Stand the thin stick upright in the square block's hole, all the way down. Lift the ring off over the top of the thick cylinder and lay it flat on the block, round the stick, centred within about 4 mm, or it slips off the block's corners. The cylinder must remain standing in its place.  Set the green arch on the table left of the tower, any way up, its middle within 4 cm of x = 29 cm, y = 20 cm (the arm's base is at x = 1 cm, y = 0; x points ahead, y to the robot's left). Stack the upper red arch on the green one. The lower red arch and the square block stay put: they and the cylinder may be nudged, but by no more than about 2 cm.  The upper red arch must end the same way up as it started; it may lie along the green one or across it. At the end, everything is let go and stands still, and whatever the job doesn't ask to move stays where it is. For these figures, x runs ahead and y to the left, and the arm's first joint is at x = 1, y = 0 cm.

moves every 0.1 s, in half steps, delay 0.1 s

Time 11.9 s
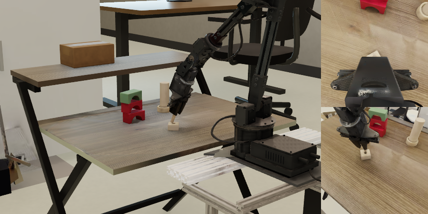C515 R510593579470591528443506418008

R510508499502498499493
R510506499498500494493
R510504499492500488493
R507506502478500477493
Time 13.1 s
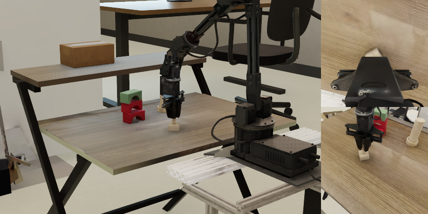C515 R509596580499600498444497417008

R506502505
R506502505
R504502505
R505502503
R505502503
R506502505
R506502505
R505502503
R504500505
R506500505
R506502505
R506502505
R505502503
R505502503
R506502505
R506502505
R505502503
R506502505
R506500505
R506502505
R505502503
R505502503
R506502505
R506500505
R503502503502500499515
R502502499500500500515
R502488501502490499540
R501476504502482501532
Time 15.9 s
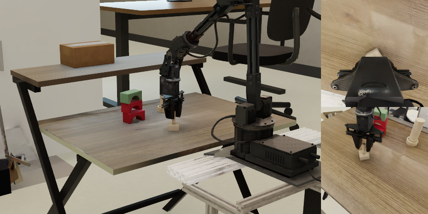C515 R509596579500600497445497417027

R496456507502462501518
R491440511504444501500
R468442526504432501500
R450452536502422499500
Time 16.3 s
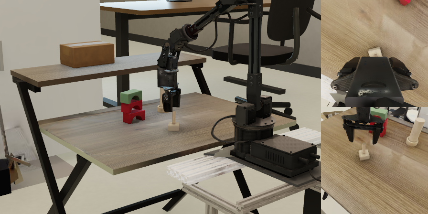C515 R507588580500600496474496403051

R436460549502418499500
R428472553501420498500
R427474556504422499500
R430474553504424499500
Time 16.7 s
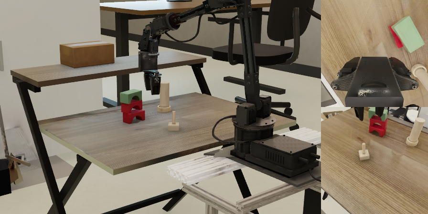C515 R492579589500600497534497406051

R441480547501434498500
R450484542501444498500
R464506534504458501500
R477528528504468501500
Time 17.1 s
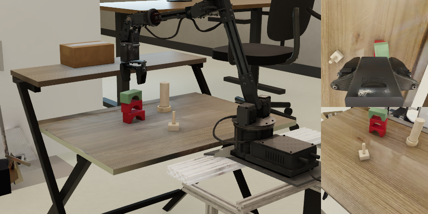C515 R480575597501600497573497432051

R494534514501482498500
R506532506
R510516505
R509500508502500499500
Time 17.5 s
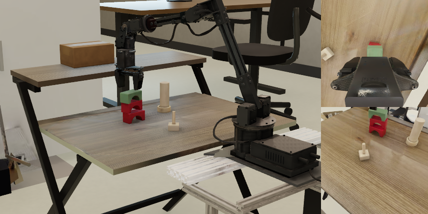C515 R478580598501600497580498440051

R505496509
R507498508
R507500508
R507498508
R507498508
R507498508
R507498508
R509500508
R509500508
R505496509
R505496509
R507498508
R508500506
R506498506
R507498508
R507498508
R507498508
R507498508
R507498508
R506498506
R507498508
R507498508
R507498508
R507498508
R507498508
R509508514504502499500
R512520519
R512530517
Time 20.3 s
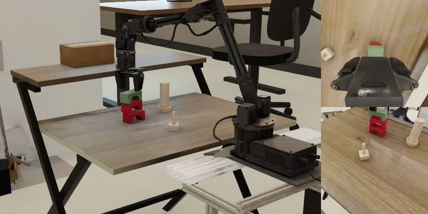C515 R478581598501600498580498440051

R513538515
R512532513
R512522511
R507510508504500499467
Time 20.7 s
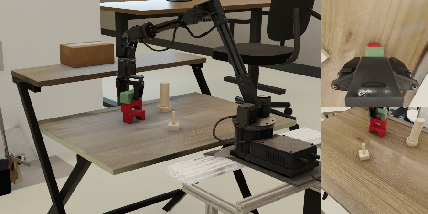C515 R478587599501600498579498439051

R504502507504500499467
R506500506502500499480
R507502508502500499488
R507502508502500499487
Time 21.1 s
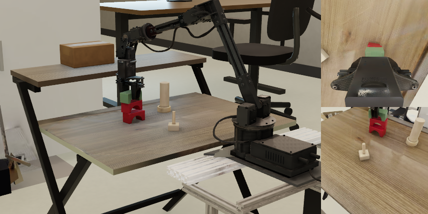C515 R478587599501600498579498439031

R507500508502500499487
R506502506
R509502508
R509502508
R507500508
R506500506
R506502506
R509502508
R507502508
R507500508
R507500508
R506502506
R507502508
R507500508
R507500508
R509502508
R507502508
R507500508
R506500506
R507502508
R507502508
R507500508
R504480505
R501458502502500501490
R498458480
R497464461502500499490
R490480432502500501490
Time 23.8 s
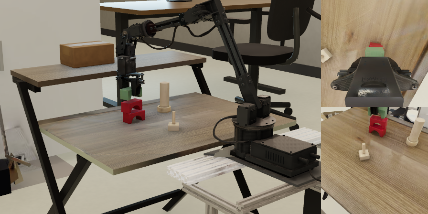C515 R478583597501600497579497439031

R485506410503498503490
R482518395503496503490
R483518384
R486528391
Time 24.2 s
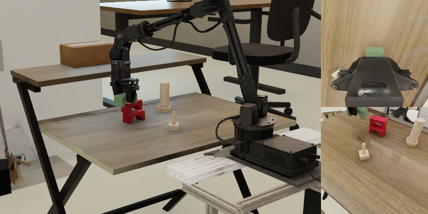C515 R475585578502600497578497438031

R486536400503494503490
R494556433502496499490
R498568459
R502558485499498498490
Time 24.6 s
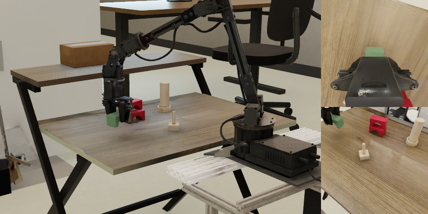C515 R472594560500600498580499440031

R507546496
R502528501
R502520501
R501510504500500500516
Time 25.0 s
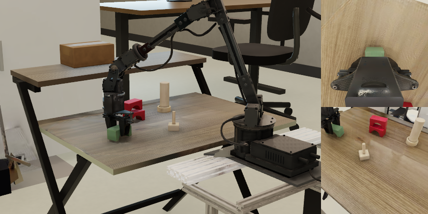C515 R473602559501600498579498439031

R502502506500500500516
R502500506501500502511
R502502506
R501500504
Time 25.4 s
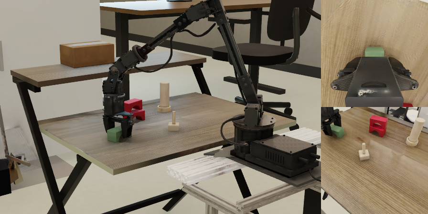C515 R473602559501600498579498439046

hold
hold
R503502503
R501500504
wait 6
R499482502502500499507
R495464504502502501507
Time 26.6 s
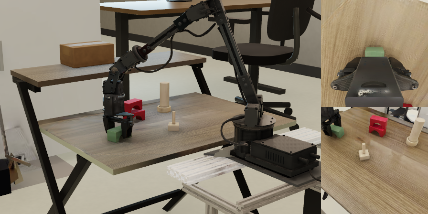C515 R473602559501600498580498440047

R499436509
R499408517503498503500
R503404539
R507412558
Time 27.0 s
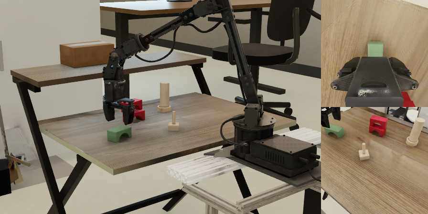C515 R474591561502600498580497440051

R515448590502502499500
R519478609501502498500
R524494618
R524504620499504496500
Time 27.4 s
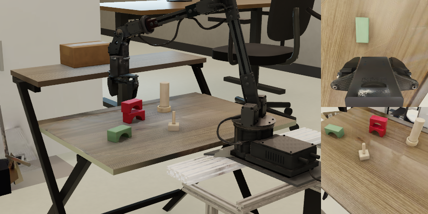C515 R475581578500600499581499442051

R522504606
R520504592
R513520563
R505536542502502499500
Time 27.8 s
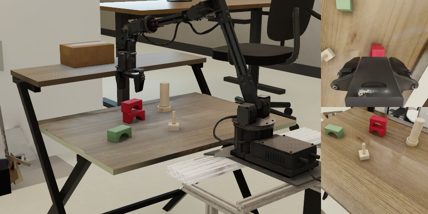C515 R479581598500600499581499441051

R503540516
R504534501499500498500
R503514497
R501504496
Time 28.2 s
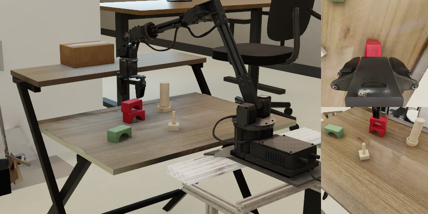C515 R479587601500600499580500440051

hold
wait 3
R502514499
R502524501499502498500
R502534499
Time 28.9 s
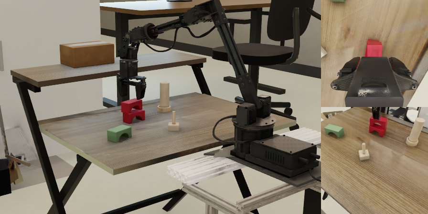C515 R479588601500600499580499440051

R502540499
R502532499
R500522500
R500508500500502500465
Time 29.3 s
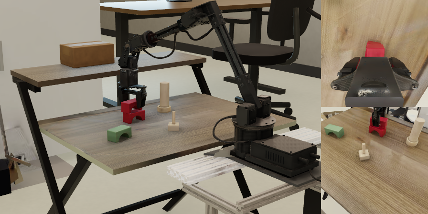C515 R479594601501600498580498440051

R500500500500500500465
R500498500500500500478
R500500500500500500487
R500500500500500500487
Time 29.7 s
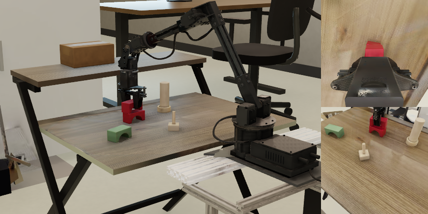C515 R479595601501600498580498440030

R500500500500502500487
R499478502502500501490
R497460503
R497464476
R494470452
R483472417
R478482396
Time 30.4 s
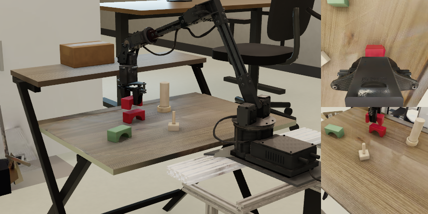C515 R479591595502600498579497439030

R477482384
R478480379
R482480393
R483484405503496503490
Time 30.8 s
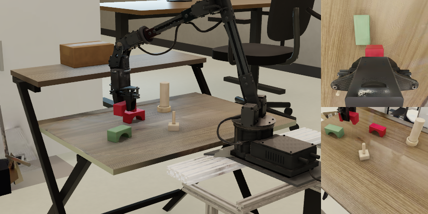C515 R476589572504600498579496439030

R488508435
R493532458500498500490
R499532482
R498524494
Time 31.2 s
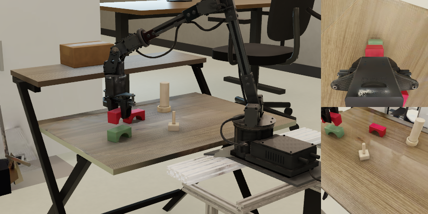C515 R474590560502600499580498440030

R500514500
R501500502
hold
hold
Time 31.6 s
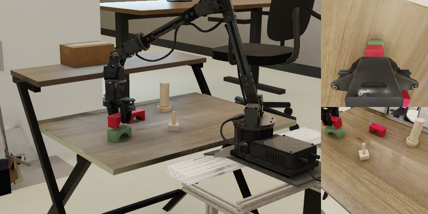C515 R474593560503600499580497440030

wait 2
R498506501499500502490
R499514502
R498516499
R500516500
R500508500499500502517
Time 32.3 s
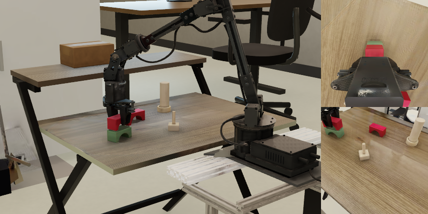C515 R474594560502600499580498440030

R500502500499500502517
R500498500500500500512
hold
hold
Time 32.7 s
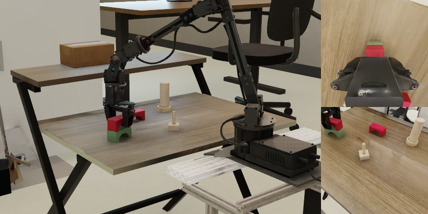C515 R474595560501600500580499440045

hold
R497480503495502506507
R495458506495504510507
R512442513488510514500
R524426518481512520500
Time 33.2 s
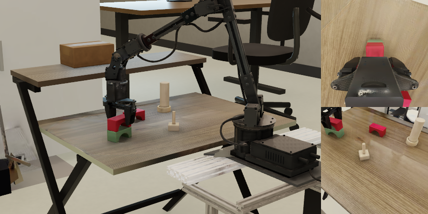C515 R474592561499600497579499439051

R547442550481516527500
R563466577480518531500
R583488592479522527500
R588494596477522526500
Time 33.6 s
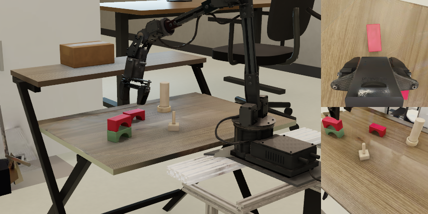C515 R483582571480596482574503433051

R587500601476520524500
R587502605477520526500
R586504603477522526500
R588504603477522526500
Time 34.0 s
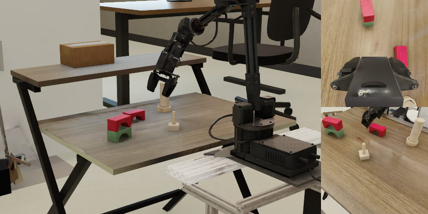C515 R500581590459586470566506425051

R583500606477520526500
R578498610475520529500
R549494613477520528500
R524488614477520526500
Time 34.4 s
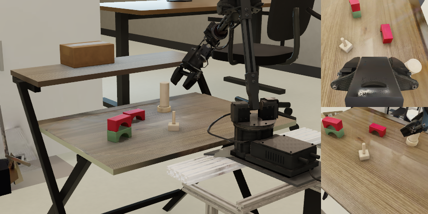C515 R515580612439571464555504416051

R495506594480516523500
R480528571483510520500
R471562536486506515500
R469584514491502511500
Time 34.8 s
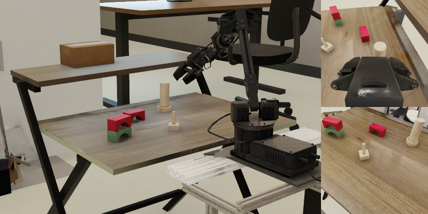C515 R514582629426556462545500411051

R475578499494502508500
R479568494494502506500
R481540493
R483526491
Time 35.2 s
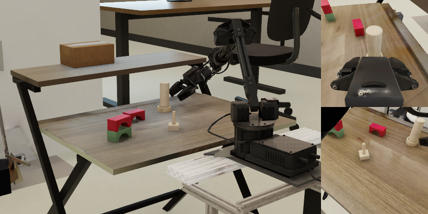C515 R511595630423551462544499410051

R488510495
R496500499
hold
hold
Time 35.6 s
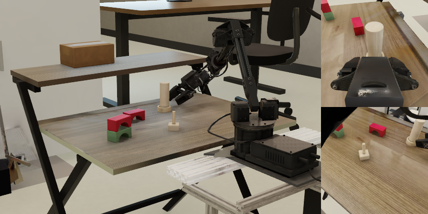C515 R509597629423550461544498410051

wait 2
R486508496
R476514491
R466524485
R460528479
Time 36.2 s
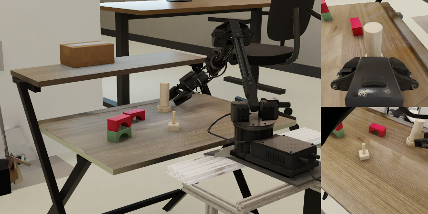C515 R507598628422550462543499410051

R467524481
R477520486
R490508495500500500476
R500500500500502500476
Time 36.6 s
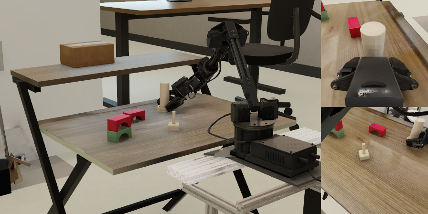C515 R501602626422550461544499410046

R502500499500502500487
R500502500502500499488
R500500500502500499488
R500500500502500499488
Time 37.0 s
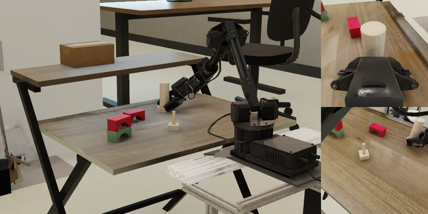C515 R501602625422549461544499410041

R504484499499500498490
R510468499
R508448500
R506422505
R506414506506500500490
R506416505
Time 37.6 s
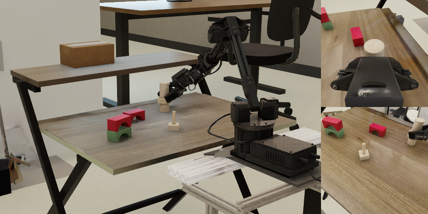C515 R502593625422548461543497410041

R503414503
R501412502
R504434484502500499490
R505452469500500500490
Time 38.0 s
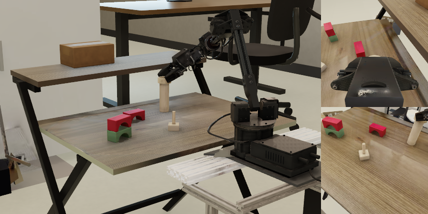C515 R502577625422549462543498410041

R504474432502498499490
R506492402504498501490
R508494383
R511492373
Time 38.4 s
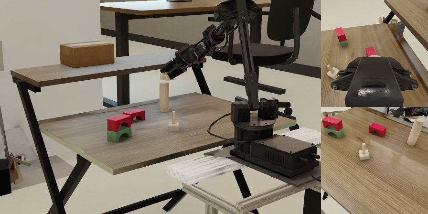C515 R504574611422549462543498410041

R513496371
R514502374
R512532402
R507558427500498500490
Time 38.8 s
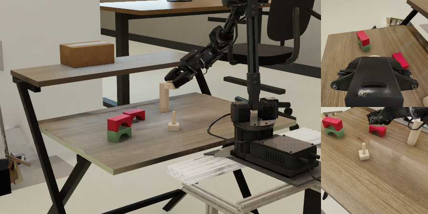C515 R507575586422549462544499410041

R504574457
R502576479
R501566491
R500548494495500497490
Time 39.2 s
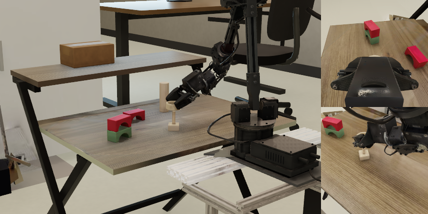C515 R508588579422549462544501410041

R499534496
R501528496
R501514498
R500502500
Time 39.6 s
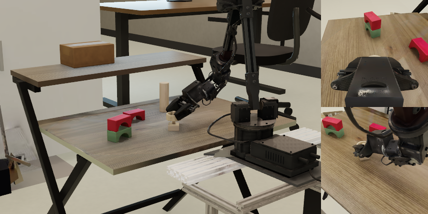C515 R508594579422549461545500410041

hold
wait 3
R501508504502502499490
R501514510
R500516508
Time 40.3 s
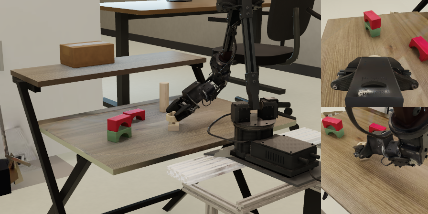C515 R508595579422549461544499410041

R499516504
R501508502
R501502502
hold
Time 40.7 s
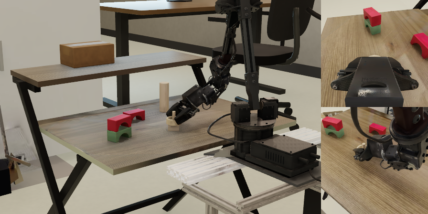C515 R508597579422549461544498410041

hold
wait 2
R500500500500500500514
R501500502500500500513
R515488508500500500509
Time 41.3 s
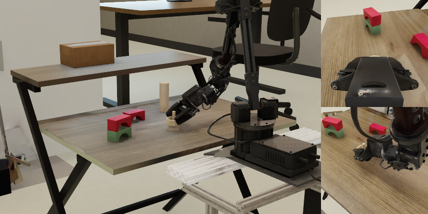C515 R508597579422549461544498410047

R529476514
R547460523
R561450527
R554438527
